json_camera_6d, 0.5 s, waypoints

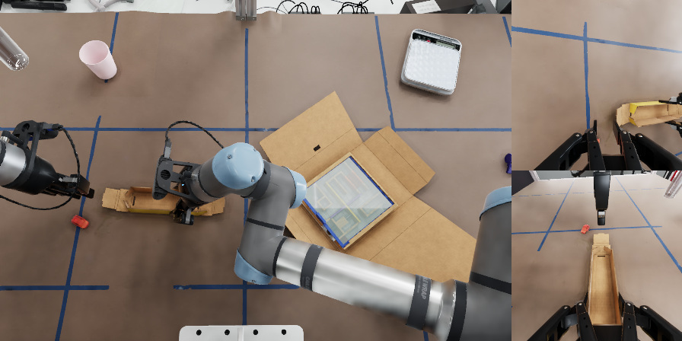R -193 74 794, -55 28 79, 4 -93 36, 56. L -401 53 763, 28 34 90, 96 -6 -28, 35. Camera 792, 1 -35 -94
{"right": {"position": [-0.193, 0.074, 0.794], "rotation": [-0.837, -0.224, -0.499, 0.037, -0.934, 0.357], "gripper": 0.056}, "left": {"position": [-0.401, 0.053, 0.763], "rotation": [0.042, -0.939, 0.342, 0.958, -0.060, -0.281], "gripper": 0.035}}

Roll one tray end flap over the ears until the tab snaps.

{"right": {"position": [-0.193, 0.074, 0.794], "rotation": [-0.837, -0.224, -0.499, 0.037, -0.933, 0.357], "gripper": 0.056}, "left": {"position": [-0.385, 0.065, 0.790], "rotation": [0.041, -0.937, 0.346, 0.925, -0.095, -0.369], "gripper": 0.034}}
